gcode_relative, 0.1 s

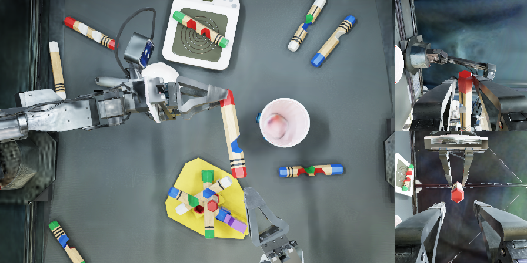R -49 -53 287, 88 48 -6, 7 0 100, 35. L 103 -10 275, 15 -99 0, 7 1 100, 19. Camera 7 -5 863, 7 6 -100, 0 -100 -6

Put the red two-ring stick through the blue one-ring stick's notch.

T1 G91 G1 X6.4 Y2.5 Z-0.7 A0.0 B-0.1 C0.3 S36.3
T2 G91 G1 X0.0 Y0.0 Z0.0 A0.0 B0.0 C0.0 S0.0
